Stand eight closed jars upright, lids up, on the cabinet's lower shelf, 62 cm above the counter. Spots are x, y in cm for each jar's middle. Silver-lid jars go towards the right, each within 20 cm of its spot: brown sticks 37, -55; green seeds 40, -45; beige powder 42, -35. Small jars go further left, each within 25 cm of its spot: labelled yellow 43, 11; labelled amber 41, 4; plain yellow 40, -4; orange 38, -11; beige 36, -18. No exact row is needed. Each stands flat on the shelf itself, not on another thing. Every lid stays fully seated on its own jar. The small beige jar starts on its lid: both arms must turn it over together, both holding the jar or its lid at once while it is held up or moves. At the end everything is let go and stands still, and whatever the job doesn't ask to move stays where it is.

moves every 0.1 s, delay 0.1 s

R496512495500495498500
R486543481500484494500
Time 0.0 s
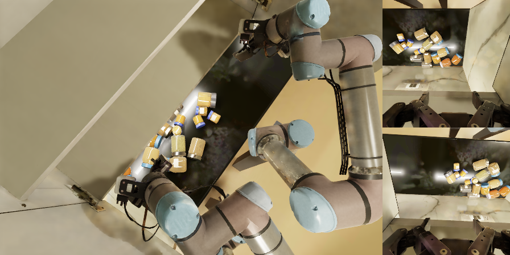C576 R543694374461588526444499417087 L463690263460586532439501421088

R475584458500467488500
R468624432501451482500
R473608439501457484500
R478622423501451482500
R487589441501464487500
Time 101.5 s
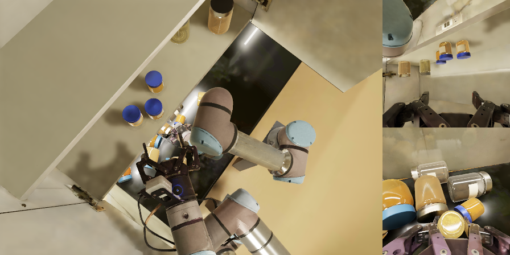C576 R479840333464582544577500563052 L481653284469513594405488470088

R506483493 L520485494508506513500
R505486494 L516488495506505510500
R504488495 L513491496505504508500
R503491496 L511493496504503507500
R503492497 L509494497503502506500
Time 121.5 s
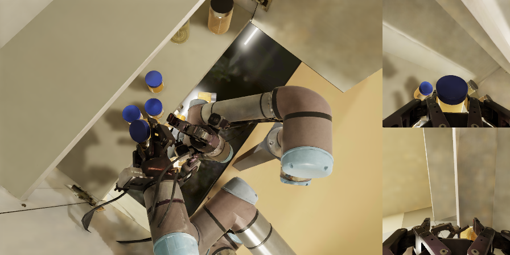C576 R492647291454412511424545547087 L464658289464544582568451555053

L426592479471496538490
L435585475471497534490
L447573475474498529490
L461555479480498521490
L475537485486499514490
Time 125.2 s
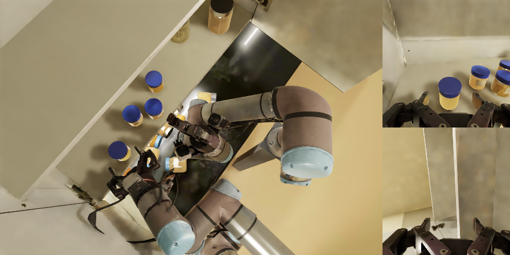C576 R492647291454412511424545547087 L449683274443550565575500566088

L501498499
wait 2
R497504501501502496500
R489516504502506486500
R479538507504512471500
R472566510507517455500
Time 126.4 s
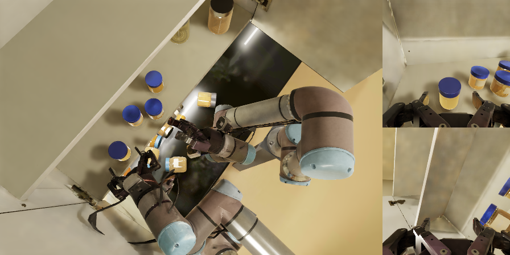C576 R484677295413455518476572565087 L449683274443550565575500566088

R514595504511507460500
R513570503508505471500
R510544502505503482500
R506524501503501491500
R503512501501500496500
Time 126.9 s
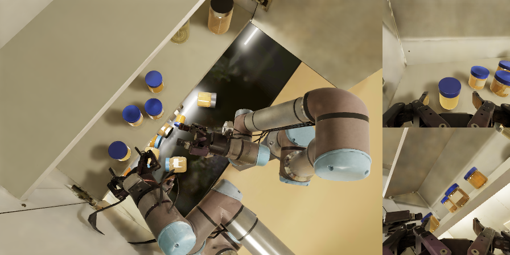C576 R487699296404484521504569572087 L449683274443550565575500566088

R502505500
R501503500
hold
hold
R496506503501501497500
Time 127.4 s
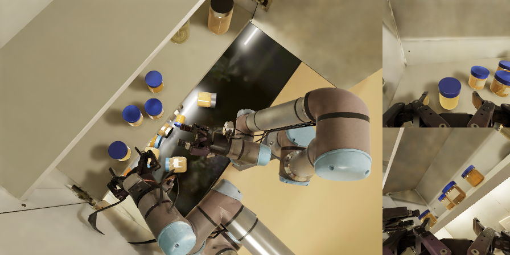C576 R487701296403485521505568573087 L449683274443550565575500566088

R484522511504502491500
R468547523508504481500
R451579540513506470500
R440612557517506459500
R451597549515505465500
R452622560516503457500
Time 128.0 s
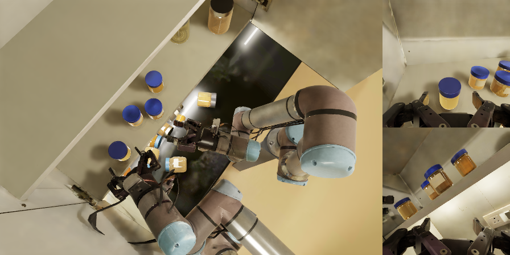C576 R475720306404508525525556579087 L449683274443550565575500566088

R468593545511502468500
R470622558512500459500
R480595545508499468500
R486627557509497459500
R492599544506497468500
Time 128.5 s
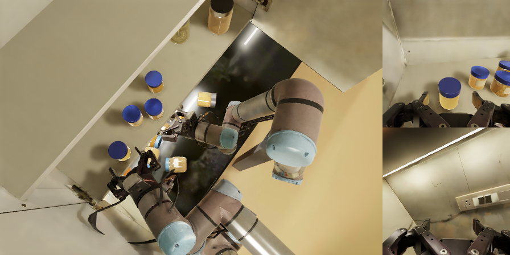C576 R465752322413540529543532584087 L449683274443550565575500566088

R502629554505494459500
R504600541503495468500
R517627547501491460500
R516597535500493470500
R529619538497490463500
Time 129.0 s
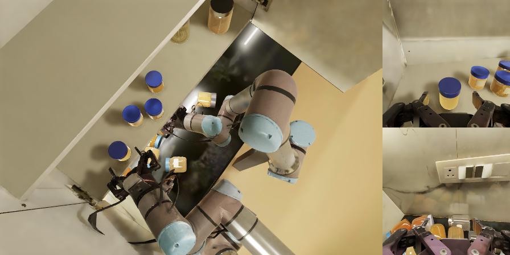C576 R466787336432568527546511588087 L449683274443550565575500566088

R541631537493487461500
R536607529493489468500
R545610525490488467500
R548601518489488470500
R548591513488488473500
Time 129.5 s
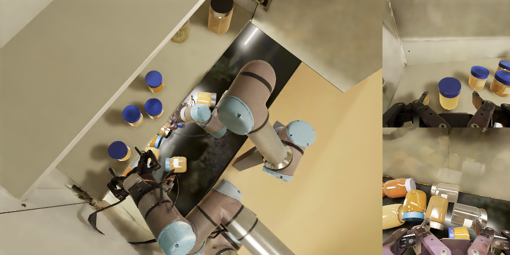C576 R477820345458589516538501592087 L449683274443550565575500566088

R541573508490490479500
R529549504492493486500
R518529502495496492500
R509515501497498496500
R504507500
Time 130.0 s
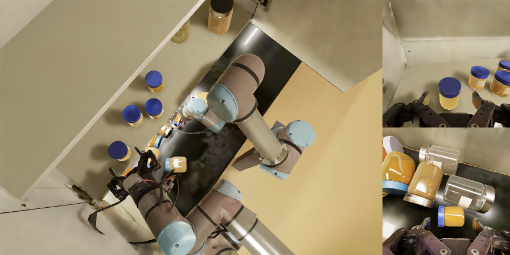C576 R487838348474596505531503595087 L449683274443550565575500566088

R502504500
R501502500
hold
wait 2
R498506500499500496494
R496512501498500493494
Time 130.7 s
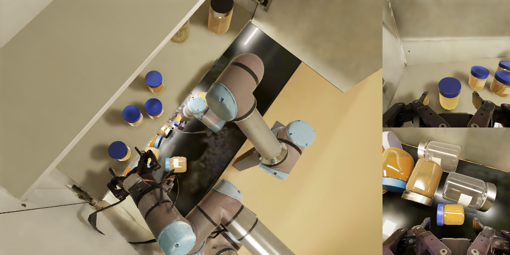C576 R487839348474597505531504595087 L449683274443550565575500566088

R494516501497500491494
R493519501498500492490
R494521500498500494500
R494522500499500496500
R495524500
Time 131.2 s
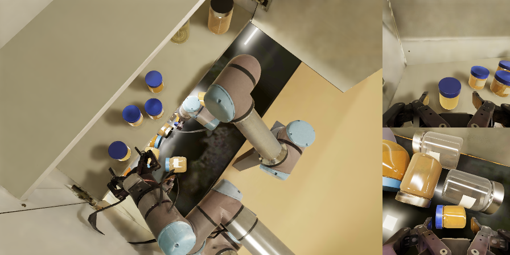C576 R485844348482598502531504595080 L449683274443550565575500566088

R495524500
R496523500
R496519501
R497517500
R498511500
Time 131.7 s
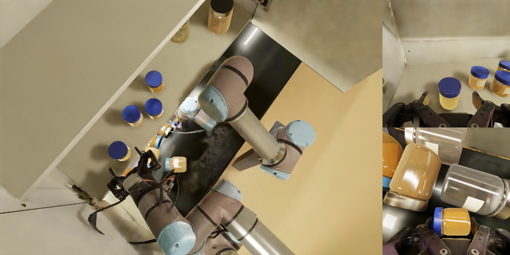C576 R484850348483599502531504595077 L449683274443550565575500566088

R498506500
R499502500500500500460
R499499500500500500460
R499498500500500500460
R500497500
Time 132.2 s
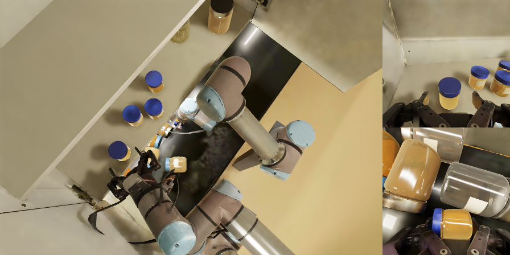C576 R484852348483599502531504595068 L449683274443550565575500566088

R499496500500500501460
R499496500500500501460
R499496500501500501460
R499496501501500501460
R501496500
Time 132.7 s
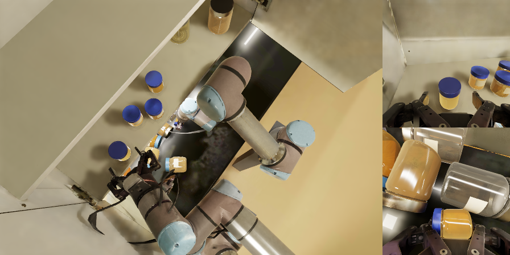C576 R484851348483598502531504595067 L449683274443550565575500566088

R502495499
R507496495
R512496492
R514497491
R513499492
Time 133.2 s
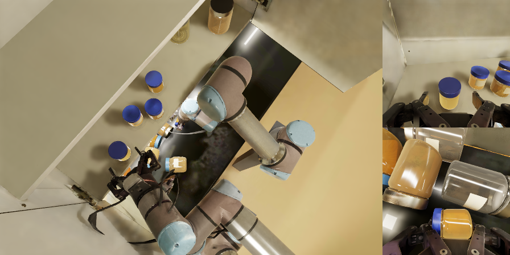C576 R486851347482598502531504595067 L449683274443550565575500566088

R510501494
R506502496
R503502498
R502502499
R501502499
